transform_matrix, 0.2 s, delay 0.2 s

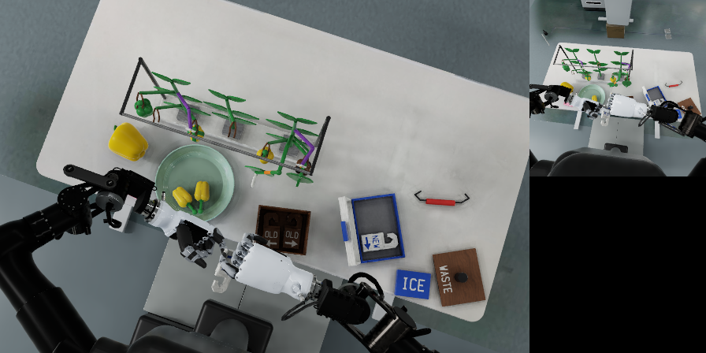R 258 49 331, -10 71 -70, -9 70 71, 41, tips -27 112 188, -31 175 207, -38 125 157, -59 130 148, -79 136 140. L 233 90 270, -54 -77 35, 34 -58 -74, 51, tips 9 107 197, 10 190 202, 23 127 151, 45 133 146, 66 138 140. Camera 279 -9 1560, 12 5 -99, 35 -94 0
right matrix: -0.992 -0.088 -0.096 0.258 -0.130 0.696 0.706 0.049 0.005 0.713 -0.701 0.331; gripper: 0.041; thumb: -0.027 0.112 0.188; index: -0.031 0.175 0.207; middle: -0.038 0.125 0.157; ring: -0.059 0.130 0.148; little: -0.079 0.136 0.140
left matrix: -0.772 0.337 -0.538 0.233 0.283 -0.576 -0.767 0.090 -0.569 -0.745 0.349 0.270; gripper: 0.051; thumb: 0.009 0.107 0.197; index: 0.010 0.190 0.202; middle: 0.023 0.127 0.151; ring: 0.045 0.133 0.146; little: 0.066 0.138 0.140

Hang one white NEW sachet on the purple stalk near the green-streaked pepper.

right matrix: -0.992 -0.088 -0.095 0.258 -0.130 0.696 0.707 0.049 0.004 0.713 -0.701 0.331; gripper: 0.026; index: -0.032 0.174 0.207
left matrix: -0.934 0.162 -0.319 0.237 0.142 -0.651 -0.745 0.081 -0.329 -0.741 0.585 0.293; gripper: 0.055
